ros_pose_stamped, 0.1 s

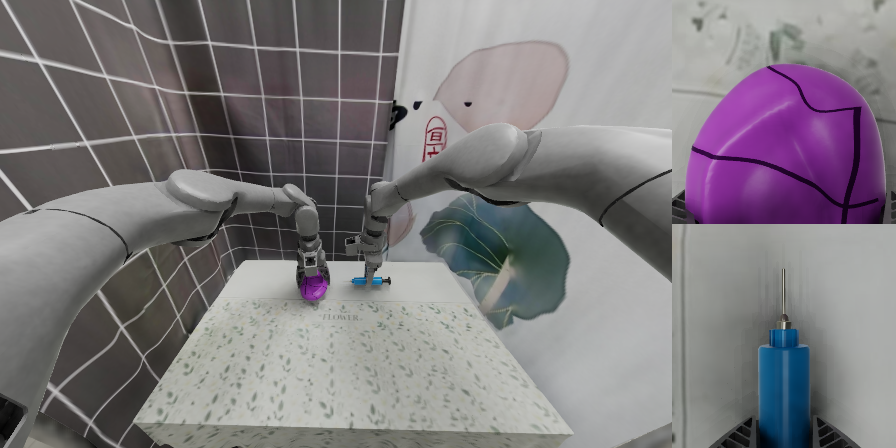R 613 -97 42, 8 0 -100, 100 0 8, 28. L 609 119 27, 9 0 -100, -14 99 -1, 108. Base. Camera 44 23 614, 88 1 -48, 1 -100 -1
right_pose: {position: {x: 0.6133, y: -0.0973, z: 0.0421}, orientation: {x: 0.708, y: 0.705, z: 0.030, w: 0.028}}
right_gripper: {position: 0.0284}
left_pose: {position: {x: 0.6091, y: 0.1189, z: 0.0266}, orientation: {x: -0.068, y: 0.997, z: -0.002, w: 0.043}}
left_gripper: {position: 0.1076}
base: {forward: 0.0000, left: 0.0000, turn_left: 0.000}

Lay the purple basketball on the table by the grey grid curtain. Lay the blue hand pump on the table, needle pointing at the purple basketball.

right_pose: {position: {x: 0.6130, y: -0.0985, z: 0.0361}, orientation: {x: 0.706, y: 0.707, z: 0.030, w: 0.029}}
right_gripper: {position: 0.0223}
left_pose: {position: {x: 0.6095, y: 0.1188, z: 0.0256}, orientation: {x: -0.068, y: 0.997, z: -0.001, w: 0.043}}
left_gripper: {position: 0.1028}
base: {forward: -0.0001, left: 0.0000, turn_left: 0.000}
